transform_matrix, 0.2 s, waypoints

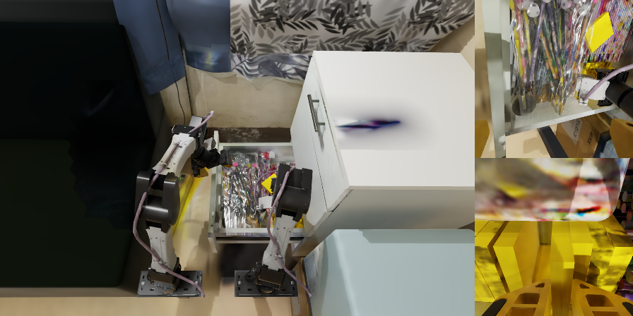R 302 -258 228, -2 -16 -99, 100 0 -2, 12. L 379 14 447, 2 -45 -89, 12 -89 45, 90. Camera -117 -44 1299, 54 -2 -84, 0 -100 2
right matrix: -0.005 1.000 -0.017 0.302 0.988 0.002 -0.157 -0.258 -0.157 -0.018 -0.987 0.228; gripper: 0.012
left matrix: 0.993 0.119 0.018 0.379 0.115 -0.888 -0.446 0.014 -0.037 0.445 -0.895 0.447; gripper: 0.090

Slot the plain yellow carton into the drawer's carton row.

right matrix: -0.002 1.000 -0.014 0.301 0.987 0.000 -0.159 -0.258 -0.159 -0.014 -0.987 0.229; gripper: 0.000
left matrix: 0.983 -0.174 0.065 0.388 -0.138 -0.919 -0.368 -0.039 0.123 0.353 -0.928 0.410
